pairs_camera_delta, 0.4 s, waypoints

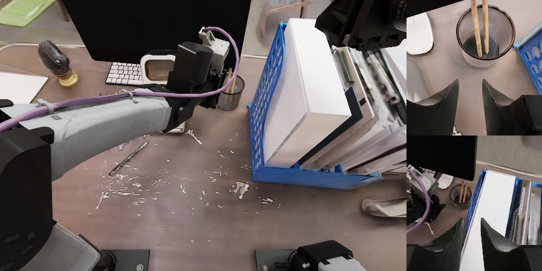R 172 -158 259, -17 -66 74, 98 -16 9, 20. L 28 -125 561, 41 -42 81, 89 39 -25, 29. Camera 557, 0 -48 -88

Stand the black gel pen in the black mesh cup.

R: position x=+0 y=+0 z=+0 rotation rx=+0.1 ry=+0.0 rz=+0.1 grip=+1 | L: position x=-131 y=+83 z=-34 rotation rx=-16.5 ry=-7.2 rz=+15.9 grip=+2
